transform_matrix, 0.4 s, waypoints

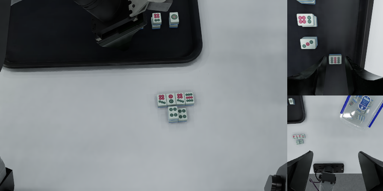R 271 -275 314, 49 0 -87, -1 -100 0, 87. L 342 28 29, 4 -57 -82, -100 -8 1, 34. Camera -114 -1 717, 43 -1 -90, 0 -100 1
right matrix: 0.874 -0.009 0.486 0.271 -0.008 -1.000 -0.003 -0.275 0.486 -0.001 -0.874 0.314; gripper: 0.087
left matrix: 0.067 -0.997 0.039 0.342 -0.821 -0.078 -0.566 0.028 0.567 0.006 -0.824 0.029; gripper: 0.034

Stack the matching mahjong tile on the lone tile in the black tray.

right matrix: 0.874 -0.009 0.486 0.271 -0.009 -1.000 -0.003 -0.275 0.486 -0.001 -0.874 0.314
left matrix: 0.068 -0.997 0.038 0.340 -0.821 -0.077 -0.565 0.026 0.567 0.007 -0.824 0.057; gripper: 0.036
